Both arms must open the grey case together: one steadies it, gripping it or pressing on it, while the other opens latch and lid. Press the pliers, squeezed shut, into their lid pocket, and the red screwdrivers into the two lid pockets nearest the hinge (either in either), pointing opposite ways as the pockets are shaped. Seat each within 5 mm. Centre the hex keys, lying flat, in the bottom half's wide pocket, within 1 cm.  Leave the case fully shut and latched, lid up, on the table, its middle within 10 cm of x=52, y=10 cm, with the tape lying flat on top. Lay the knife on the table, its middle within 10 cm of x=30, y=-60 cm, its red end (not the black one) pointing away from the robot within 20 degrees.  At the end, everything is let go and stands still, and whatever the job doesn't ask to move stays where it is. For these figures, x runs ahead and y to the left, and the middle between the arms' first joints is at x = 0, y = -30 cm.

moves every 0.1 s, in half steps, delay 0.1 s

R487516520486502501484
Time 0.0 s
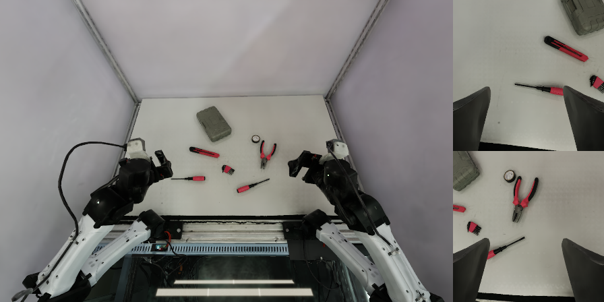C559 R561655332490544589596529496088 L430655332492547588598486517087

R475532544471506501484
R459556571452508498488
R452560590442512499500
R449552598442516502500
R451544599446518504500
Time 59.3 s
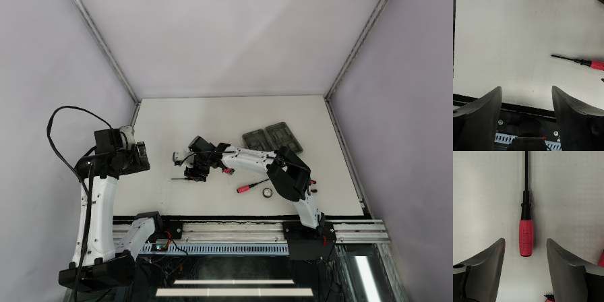C559 R457698339435576501500498600051 L412662333488582555598500522059

R513568498495506492500
R511556497494506494500
R510546499494506494500
R511544497494506494500
R514544497495506492500
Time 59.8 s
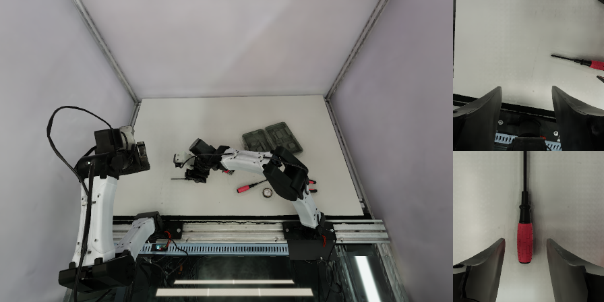C559 R457701340434575502500498600051 L412662333488582555598500522059

R514544497495506492500
R514542497495504492500
R511530497496504495500
R504512500
R501496503
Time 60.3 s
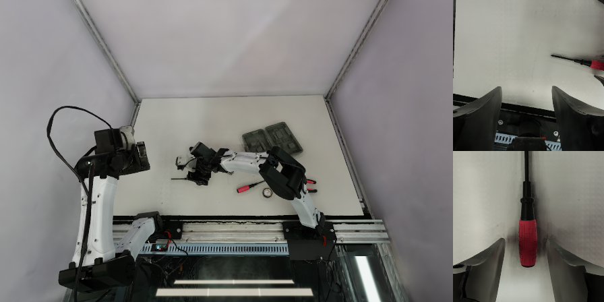C559 R459708339437578501502501600051 L412662333488582555598500522059

R497492505
R498492503
R499492502
R500494500
R499492502
R499494502
R500494500
R498494499
R500494500
R500494500
R499494502
R500494500
R500494500
R500494500
R498494499
R498494499500498500460
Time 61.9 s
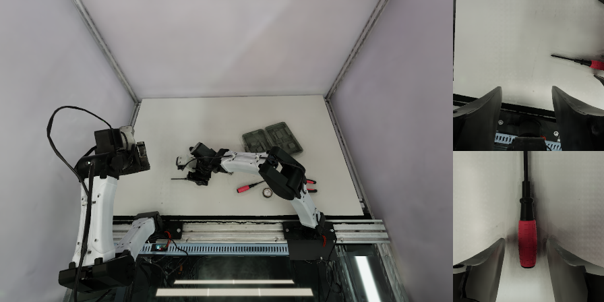C559 R459708339437578501503501600051 L412662333488582555598500522059

R500494500500498500460
R500494500500500500461
R497494501502500501480
R498494499502498501480
R499494502502500501480
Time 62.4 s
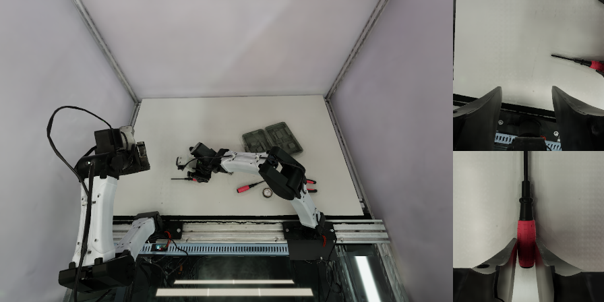C559 R459708339437578501503501600021 L412662333488582555598500522059

R502496501500500500490
R504498498499500497490
R507462500
R508424502499502497490
R537410520502514501490
R562404536505526508490
R600436547504538505490
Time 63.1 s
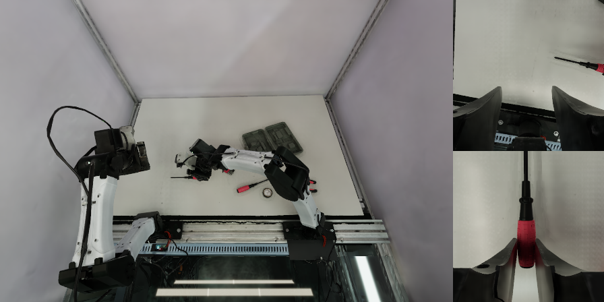C559 R461699338438578502504501600021 L412662333488582555598500522059

R630478559500546500490
R648512565498554496490
R653522564496556495490
R661514566498558499490
R662500572501560503490
